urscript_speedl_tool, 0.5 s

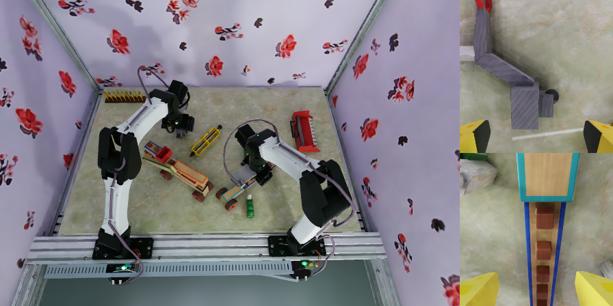R 116 842 372, 5 100 1, -64 3 76, 57. L -191 842 586, 3 97 24, 99 0 -12, 71. Camera 912, 2 88 48, 100 -2 0

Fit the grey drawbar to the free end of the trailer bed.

speedl(in_tool([0.000, -0.001, 0.000, 0.01, 0.01, 0.01]), a=5) # right
rq_move(99) # right
speedl(in_tool([0.000, 0.001, 0.055, 0.00, 0.00, 0.00]), a=5) # left
rq_move(60) # left
